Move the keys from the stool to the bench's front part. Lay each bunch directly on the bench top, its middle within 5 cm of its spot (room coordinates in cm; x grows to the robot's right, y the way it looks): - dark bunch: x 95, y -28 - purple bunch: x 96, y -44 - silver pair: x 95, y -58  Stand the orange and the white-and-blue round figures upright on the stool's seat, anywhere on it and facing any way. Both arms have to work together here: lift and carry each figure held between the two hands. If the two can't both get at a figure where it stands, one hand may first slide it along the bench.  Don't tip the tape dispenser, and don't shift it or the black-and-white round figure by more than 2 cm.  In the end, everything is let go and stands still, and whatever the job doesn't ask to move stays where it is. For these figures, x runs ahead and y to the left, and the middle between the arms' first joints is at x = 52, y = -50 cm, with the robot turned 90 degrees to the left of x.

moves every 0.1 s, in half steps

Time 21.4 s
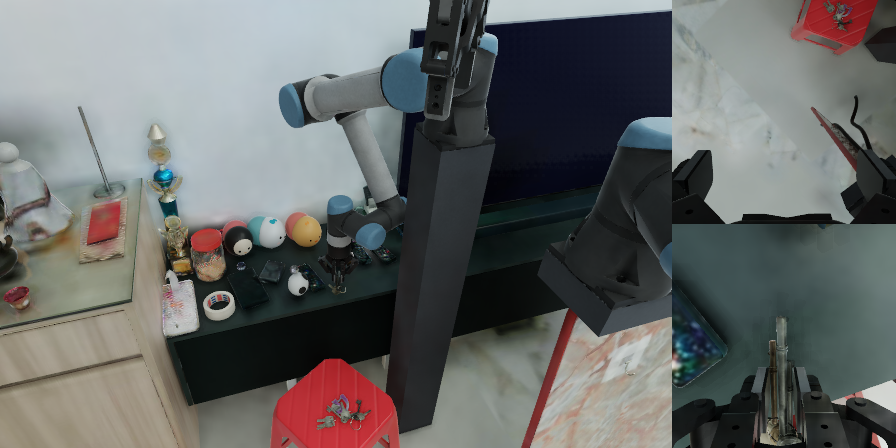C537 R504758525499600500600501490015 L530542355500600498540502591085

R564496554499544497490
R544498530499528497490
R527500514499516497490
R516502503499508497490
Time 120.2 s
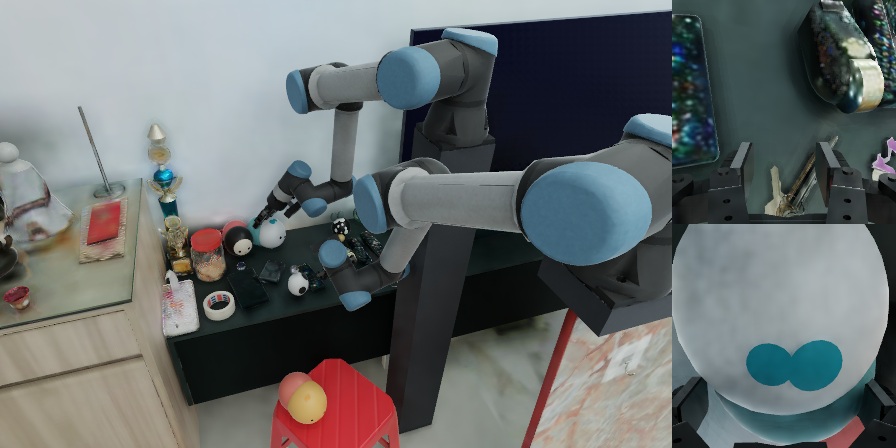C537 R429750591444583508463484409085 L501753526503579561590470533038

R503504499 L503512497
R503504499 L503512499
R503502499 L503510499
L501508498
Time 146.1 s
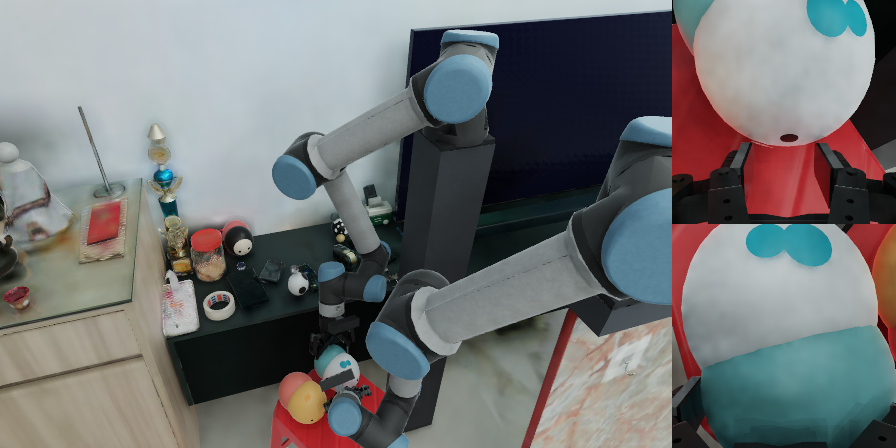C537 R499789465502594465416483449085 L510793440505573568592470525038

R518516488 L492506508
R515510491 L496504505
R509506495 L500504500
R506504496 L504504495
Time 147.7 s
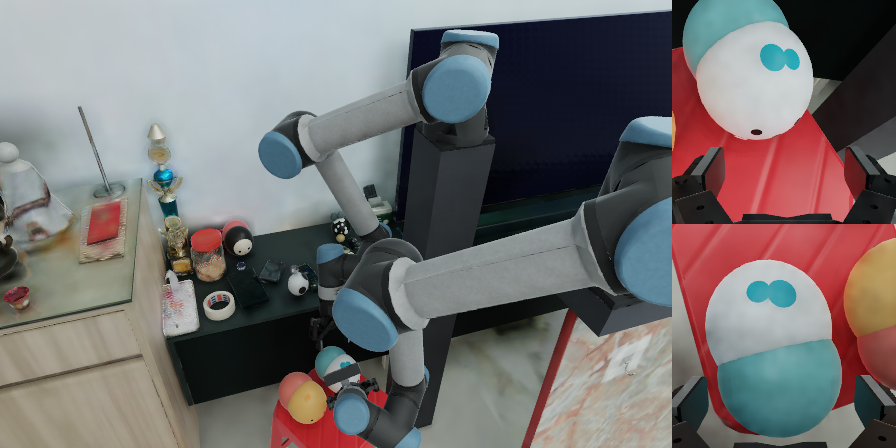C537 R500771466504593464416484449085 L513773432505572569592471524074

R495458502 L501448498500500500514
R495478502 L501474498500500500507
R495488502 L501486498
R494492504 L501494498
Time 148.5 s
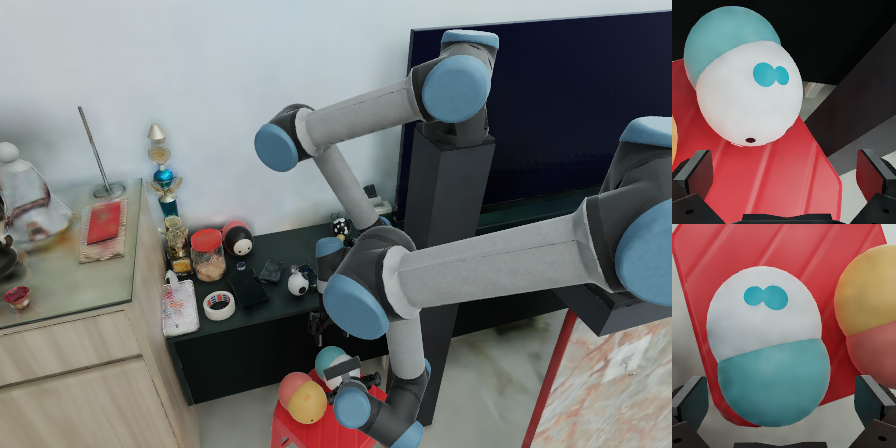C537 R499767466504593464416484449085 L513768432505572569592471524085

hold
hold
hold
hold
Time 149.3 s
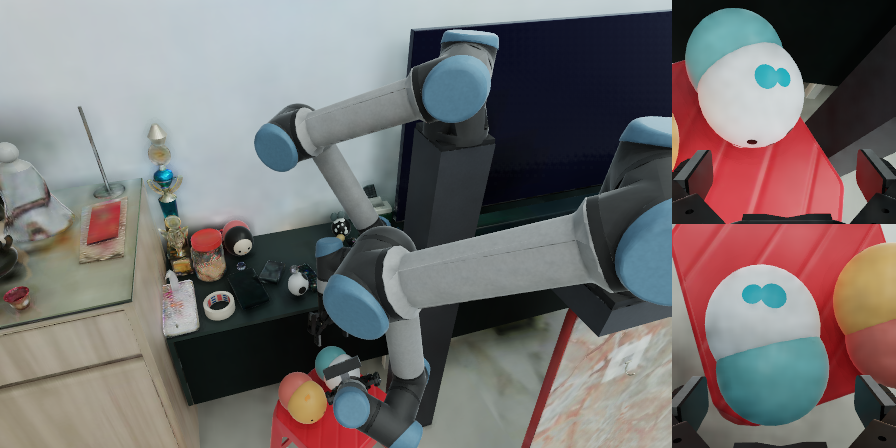C537 R499767466504593464416484449085 L513768432505572569593471524085

hold
hold
hold
hold
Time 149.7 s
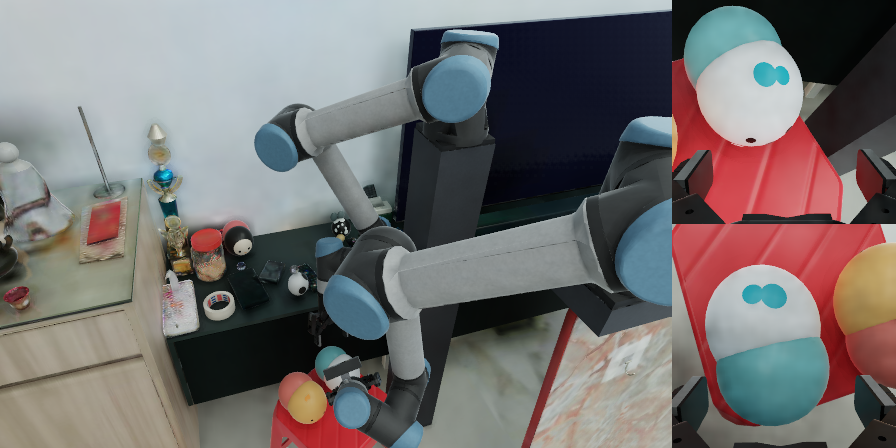C537 R499767466504593464416484449085 L513768432505572569593471524085

done
